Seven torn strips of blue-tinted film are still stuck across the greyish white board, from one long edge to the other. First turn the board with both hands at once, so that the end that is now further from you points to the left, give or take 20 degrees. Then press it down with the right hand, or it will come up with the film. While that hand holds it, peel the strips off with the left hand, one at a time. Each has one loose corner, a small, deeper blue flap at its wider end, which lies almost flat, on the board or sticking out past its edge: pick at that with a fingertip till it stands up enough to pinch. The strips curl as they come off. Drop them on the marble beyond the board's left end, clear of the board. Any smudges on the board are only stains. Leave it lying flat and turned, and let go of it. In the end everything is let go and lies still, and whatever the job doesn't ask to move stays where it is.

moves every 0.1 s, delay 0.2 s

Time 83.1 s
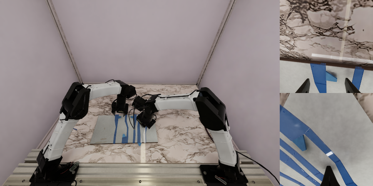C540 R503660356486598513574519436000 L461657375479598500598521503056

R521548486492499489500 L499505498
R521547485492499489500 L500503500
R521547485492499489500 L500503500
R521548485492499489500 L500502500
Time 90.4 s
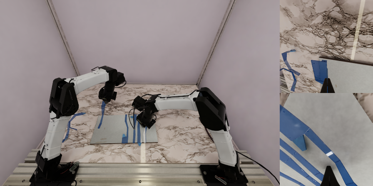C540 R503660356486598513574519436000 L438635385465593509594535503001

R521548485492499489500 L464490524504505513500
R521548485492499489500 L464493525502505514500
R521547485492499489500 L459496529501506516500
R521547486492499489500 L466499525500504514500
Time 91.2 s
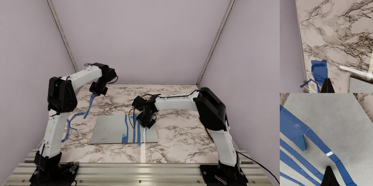C540 R503660356486598513574519436000 L418631398446583516584554500001

R521548486492500489500 L463503523497504516500
R521547486492499489500 L463504524497505516500
R521547485492499489500 L459505525496505517500
R521548485492499489500 L460517524496502515500
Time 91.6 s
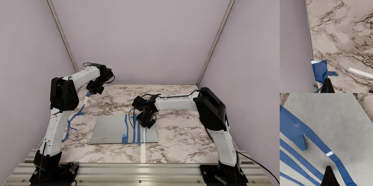C540 R503660356486598513574519436000 L408632404437576515577564496001

R521548485492499489500 L464525521497500513500
R521548486492499489500 L473528517497499510500
R521547486492499489500 L482527512498499507500
R521548486492500489500 L488525509499499505500
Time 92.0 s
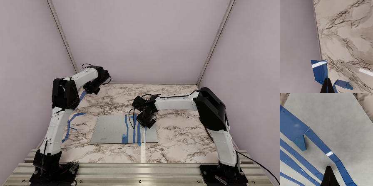C540 R503660356486598513574519436000 L397636408429570511569571492001

R521547486492500489500 L491521508500498504500
R521547486492499489500 L491520506500498504500
R521547486492499489500 L490520504499498504500
R521548485492499489500 L491518505500498503500
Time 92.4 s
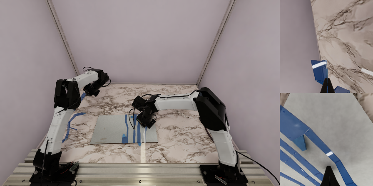C540 R503660356486598513574519436000 L394642410428569508568573491001

R521547485492499489500 L491515504501498503500
R521548485492499489500 L492516504501497503500
R521548486492499489500 L492518503500497503500
R521548486492499489500 L493518502500497503500
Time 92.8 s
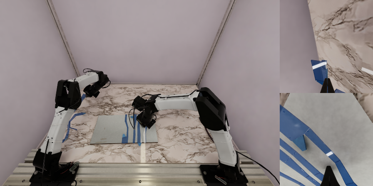C540 R503660356486598513574519436000 L393645410427568507568573491001

R521547486492499489500 L494513503501498503500
R521548485492499489500 L494508503502498503500
R521548485492500489500 L495506503502499503500
R521548485492500489500 L495506503502499503500
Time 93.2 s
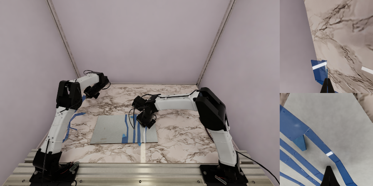C540 R503660356486598513574519436000 L392648410427568505568573491001

R521548486492500489500 L495506503502499503500
R521548486492499489500 L495506502
R521548486492499489500 L496506500
R521547486492499489500 L497507499
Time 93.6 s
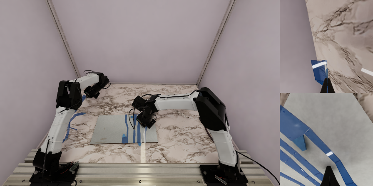C540 R503660356486598513574519436000 L392648411426567506567574493001

R521547486492499489500 L498505498
R521547485492499489500 L500502499
R521548485492499489500
R521548485492499489500
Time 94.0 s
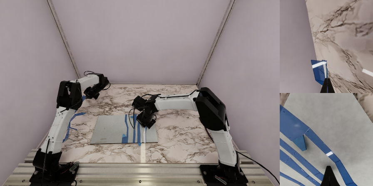C540 R503660356486598513574519436000 L391650411425566505566575493001

R521548486492500489500
R521548486492500489500
R521548486492499489500
R521547486492499489500
R521548485492499489500
R521547485492499489500
R521548485492499489500
R521548486492499489500
R521548486492499489500
R521547486492500489500
R521547485492500489500
R521548485492499489500
R521547486492499489500
R521548486492499489500 L500498500500500499525
R521547486492499489500 L500498500500500499525
R521548485492499489500 L500498500500500499519
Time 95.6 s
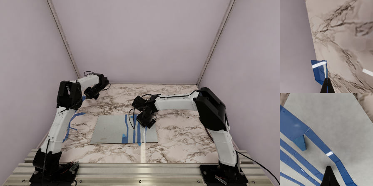C540 R503660356486598513574519436000 L391650411425566505566575493001

R521547486492499489500
R521548486492500489500
R521548486492500489500
R515530489494499492500 L509482498498504496516
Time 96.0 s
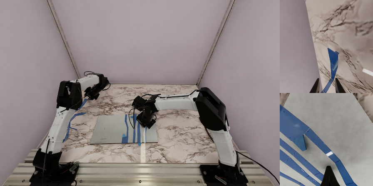C540 R503660356486598513574519436000 L391650411425566505566575493025

R508512493497499496500 L518465495496508492516
R504499496498499498500 L529467485494512488512
R501487498499499499500 L535471475494515486500
R499481500500500501500 L536480472494515487500
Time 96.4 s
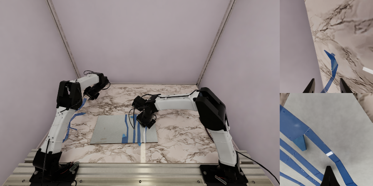C540 R503660356486598513574519436000 L392648410427568505567573489040

R502475505499500500500 L540492472494515486500
R508474508498499498500 L540503474494515485500
R511475509498499497500 L535509475493514486500
R520485517496499494500 L537506473494514485500
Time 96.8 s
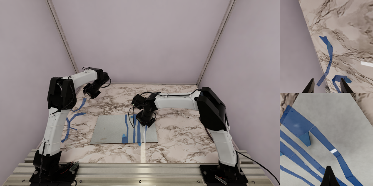C540 R503656356487598512575518436000 L401640402435576509572565476042

R531498523494499491500 L540502474496515484500
R533505523493498490500 L538501475496514485500
R528518515493497490500 L540502473495515485506
R520525504493496492500 L541503473495515484506
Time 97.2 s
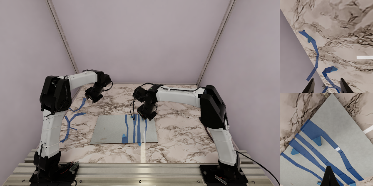C540 R506649363489599512573516434000 L409641393445583510575554463042

R512525498495495494500 L537505473494514486500
R507521498496496496500 L538504471494514485500
R505519497497496497500 L540503469494515484500
R505518497497497498500 L537504470494514485500
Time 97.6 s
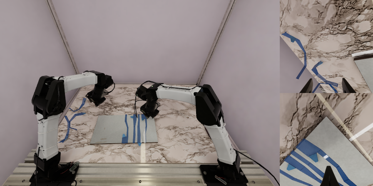C540 R511652367495600508574509433000 L419641385457589512575543450047

R505516497498497498500 L539504469493515485500
R505515497498497498500 L540504468493515484500
R505515496498497498500 L537505469493514485500
R505513497498497498500 L538505467493515485505
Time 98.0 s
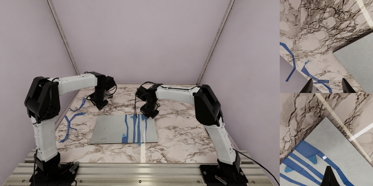C540 R511654367496600508574509434000 L428640377468594511573532439047

R505513497497497498500 L540504466493515484505
R504511497498498498500 L537504468493514485500
R503508498 L539504466492515484500
R502505499 L540504465492515484500
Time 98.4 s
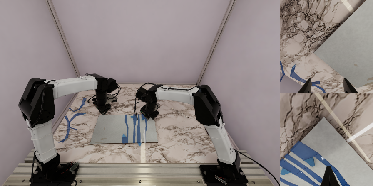C540 R512656366497600507575507435000 L437641368480597509567521429051

L537504467492514485500
L539503465492515484500
L540503464492515483500
L536503466492514484500
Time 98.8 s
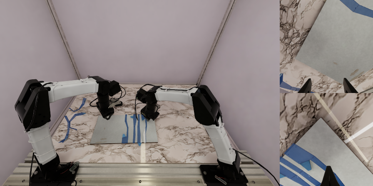C540 R512657366498600506576506436000 L447641360491599504559509420051

L539503463492515484506
L541502463492516483506
L537503465492515484500
L538505464492515483500
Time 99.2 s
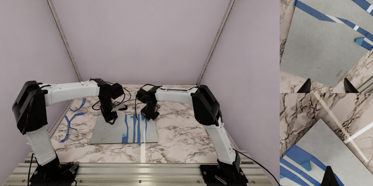C540 R512657366498600506576506435000 L456641352502600499550498413055

L537508466492514484500
L531507472493511486500
L528512478494509488500
L523517483495507490500
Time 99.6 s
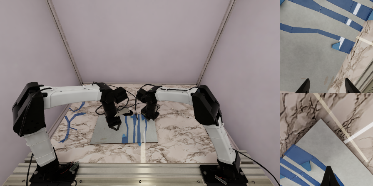C540 R512657366498600506576506435000 L464642344511599492538489408056

L520521485495506492500
L517523487496505493500
L515523489496504494500
L512524490496504495500
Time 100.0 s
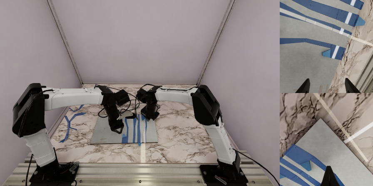C540 R512657366498600506576506435000 L469645341517598491534485407056

L512522491495503496500
L512521490495503496500
L511520490495503497500
L510520489496503497500
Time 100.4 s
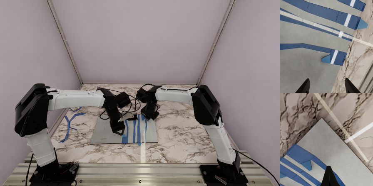C540 R512657366497600506576506435000 L471648341518598491533485407056

L509518489496503497500
L507515489496503497500
L506513490495502497500
L506512490495502497500
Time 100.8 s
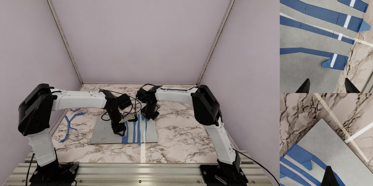C540 R512657366497600506576506435000 L472651341519598491532485406056

L505512489495502498500
L505512489495502498500
L504510490496502498500
L504506493497502498500
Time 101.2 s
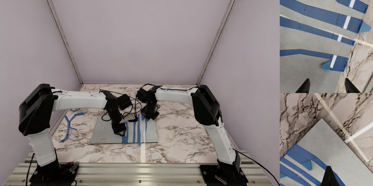C540 R512657366497600506576506435000 L472652340519598490531484406056

L503501497
L502499500
hold
hold
